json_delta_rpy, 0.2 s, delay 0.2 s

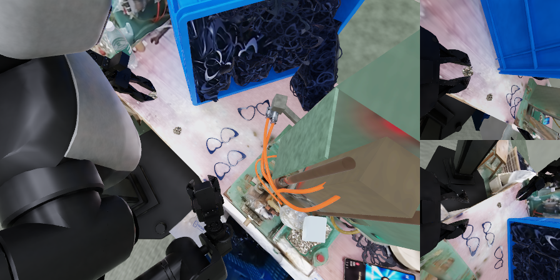R 171 -180 69, 16 67 -72, 97 -24 0, 50. L 173 210 50, 53 -40 -74, -60 -80 0, 30. Camera 156 -266 858, 14 24 -96, 86 -51 0

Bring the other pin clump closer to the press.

{"right": {"position": {"x": -0.3, "y": 2.0, "z": -0.1}, "rotation": {"roll": 0.2, "pitch": 0.0, "yaw": -0.1}, "grip": 0.55}, "left": {"position": {"x": 3.7, "y": -44.9, "z": 0.6}, "rotation": {"roll": 0.0, "pitch": -0.4, "yaw": -6.4}, "grip": 0.00}}
